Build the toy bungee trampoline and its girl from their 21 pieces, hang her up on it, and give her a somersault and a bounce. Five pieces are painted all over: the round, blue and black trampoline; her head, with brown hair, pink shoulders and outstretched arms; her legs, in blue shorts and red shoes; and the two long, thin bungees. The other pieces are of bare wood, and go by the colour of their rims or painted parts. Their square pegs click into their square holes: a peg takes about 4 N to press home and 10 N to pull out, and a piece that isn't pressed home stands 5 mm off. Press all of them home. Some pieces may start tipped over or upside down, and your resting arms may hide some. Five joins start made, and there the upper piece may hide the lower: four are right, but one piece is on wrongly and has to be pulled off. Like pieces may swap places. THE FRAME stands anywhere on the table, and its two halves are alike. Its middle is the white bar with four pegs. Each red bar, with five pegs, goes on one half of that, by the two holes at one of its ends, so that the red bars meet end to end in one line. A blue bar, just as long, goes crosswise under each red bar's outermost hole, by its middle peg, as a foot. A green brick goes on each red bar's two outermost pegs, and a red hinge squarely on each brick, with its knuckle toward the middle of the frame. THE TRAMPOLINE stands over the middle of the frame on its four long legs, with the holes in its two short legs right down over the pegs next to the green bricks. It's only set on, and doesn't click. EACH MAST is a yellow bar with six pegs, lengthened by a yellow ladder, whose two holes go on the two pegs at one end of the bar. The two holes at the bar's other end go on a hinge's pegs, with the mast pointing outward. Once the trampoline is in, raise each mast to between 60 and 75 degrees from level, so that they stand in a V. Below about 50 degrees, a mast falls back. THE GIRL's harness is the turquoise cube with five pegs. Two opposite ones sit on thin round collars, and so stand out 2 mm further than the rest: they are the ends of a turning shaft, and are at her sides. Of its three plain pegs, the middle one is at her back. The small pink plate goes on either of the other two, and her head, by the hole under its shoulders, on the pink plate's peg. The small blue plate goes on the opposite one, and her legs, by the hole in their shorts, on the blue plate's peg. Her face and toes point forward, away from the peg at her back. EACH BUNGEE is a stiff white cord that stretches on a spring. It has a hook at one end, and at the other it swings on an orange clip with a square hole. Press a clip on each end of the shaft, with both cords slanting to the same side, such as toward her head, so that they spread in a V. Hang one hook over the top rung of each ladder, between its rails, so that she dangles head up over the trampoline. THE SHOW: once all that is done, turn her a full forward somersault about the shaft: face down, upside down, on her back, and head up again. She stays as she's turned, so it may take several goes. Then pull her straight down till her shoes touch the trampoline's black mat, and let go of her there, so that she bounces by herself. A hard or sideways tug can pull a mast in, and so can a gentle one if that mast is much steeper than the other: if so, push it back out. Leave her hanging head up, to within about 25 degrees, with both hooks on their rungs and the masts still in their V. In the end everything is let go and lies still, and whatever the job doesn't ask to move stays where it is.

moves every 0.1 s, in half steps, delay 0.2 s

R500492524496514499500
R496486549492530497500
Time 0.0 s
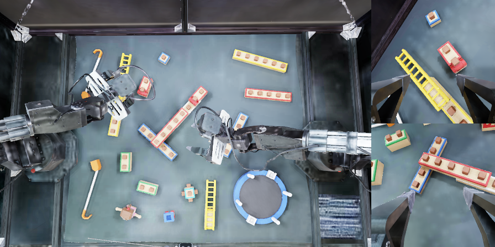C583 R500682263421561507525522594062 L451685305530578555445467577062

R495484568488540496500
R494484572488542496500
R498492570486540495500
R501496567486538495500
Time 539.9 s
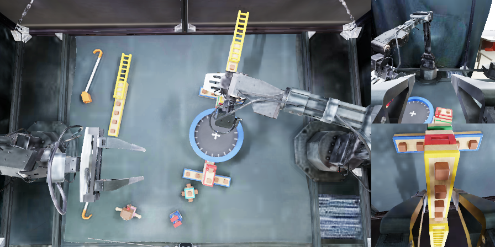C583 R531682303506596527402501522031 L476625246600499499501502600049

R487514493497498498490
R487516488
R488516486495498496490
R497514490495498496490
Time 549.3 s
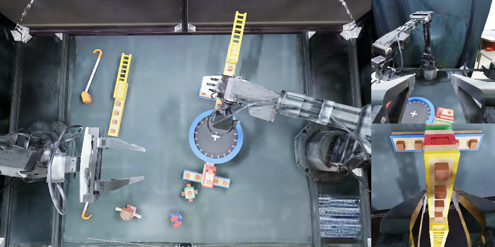C583 R530683302508595529402502521031 L476625246600499499501502600049

R513504499
R511504495496500499490
R507504490497500500490
R502504487
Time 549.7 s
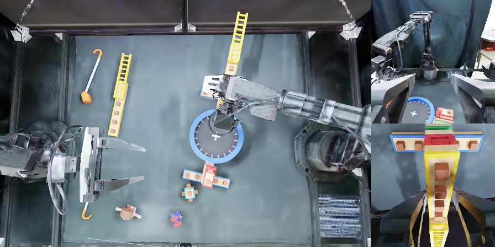C583 R531683302509596528402502521031 L476625246600499499501502600049

R499504487496500502490
R491504489
R485504489
R484506491499498502490
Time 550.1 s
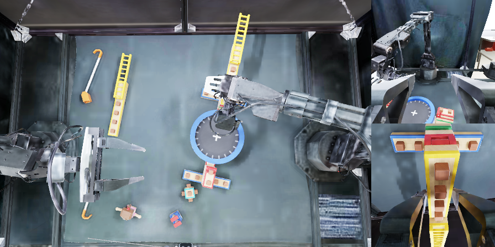C583 R532683302508596527403502522031 L476625246600499499501502600049

R481504496502498501490
R480504503
R483504503
R487502508503498500490
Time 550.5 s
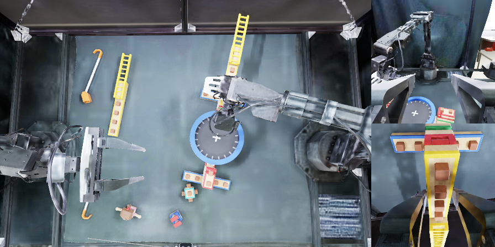C583 R531683301508596527403502522031 L476625246600499499501502600049

R491502513504498498490
R490502517
R496504522502500497490
R501504523
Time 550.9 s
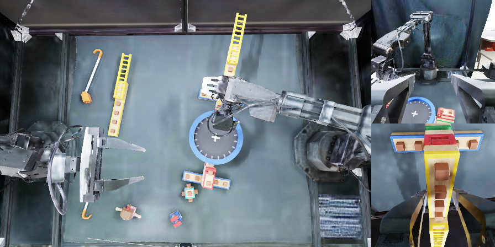C583 R530683301508596528402501521031 L476625246600499499501502600049

R502502524
R504506515
R504510508
R506512502498502499490
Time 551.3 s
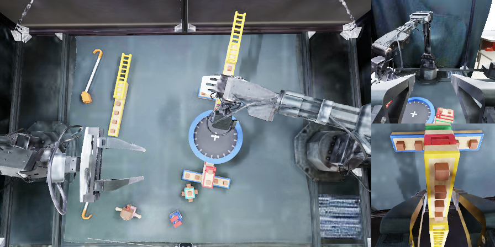C583 R529683302508595529402502521031 L476625246600499499501502600049

R507514497
R508514496
R508518496497502498490
R509522494
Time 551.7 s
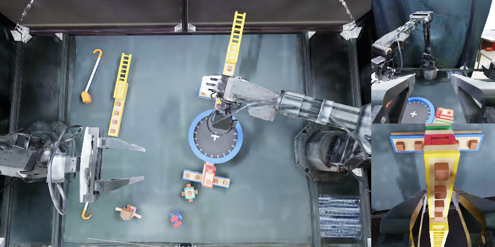C583 R529683302507595529402501521031 L476625246600499499501502600049

R510526493494502495490
R510530490494502495490
R510530490494502495490
R509534487492504494490
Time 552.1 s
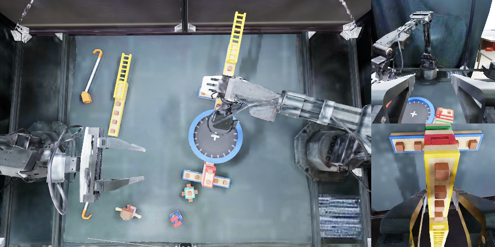C583 R529684302506595529402500521031 L476625246600499499501502600049

R512538484490504493490
R511538485490504493490
R510540483489504492490
R512542479489504492490
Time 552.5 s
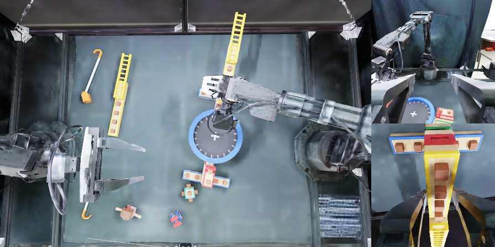C583 R530684302506596529402500521031 L476625246600499499501502600049

R512544477487504491490
R512544477487502491490
R500500500500500500490
hold
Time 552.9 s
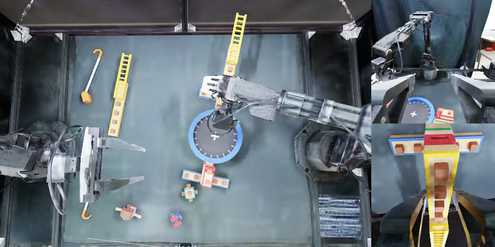C583 R530685302506596528402500522031 L476625246600499499501502600049

R501506498
R501506498
R501506498498500499515 L508516503492502511500
R502506497498500499515 L515530506484504523500
R500478490498500499512 L519548519479502532500
R499452484 L517558525480498535500
R495458486 L512564528480494535500
R493476493 L508566530478492534500
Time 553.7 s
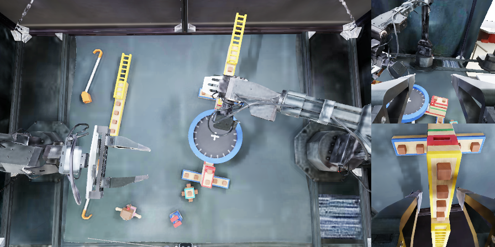C583 R530684302507596527403501522044 L478631246599511496503510599049

R494494498 L501564533478488534500
R493496500 L499564536478486534500
R493496500 L492564541483484534500
R494496501 L491562543485482534500
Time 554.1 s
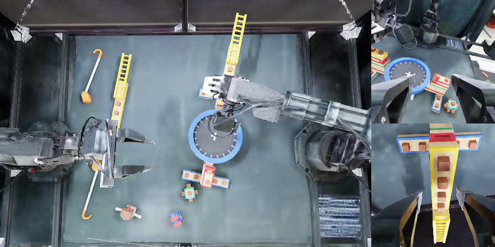C583 R530680300508596527403501523044 L479645251594535496494526596049

R496498499 L484560545485480531505
R496498499 L481558546486478529505
R493496500 L478556548486476529500
R493496500 L476556550486476529500
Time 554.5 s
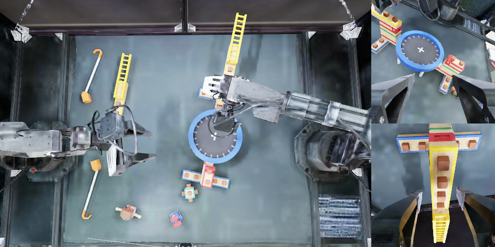C583 R530679300508596527403501523044 L477658257584555501477533591052

R496498499 L474552550487474528500
R493498500 L471550550487472528500
R493498500 L468546548488472526500
R493498500 L464546550490472527500
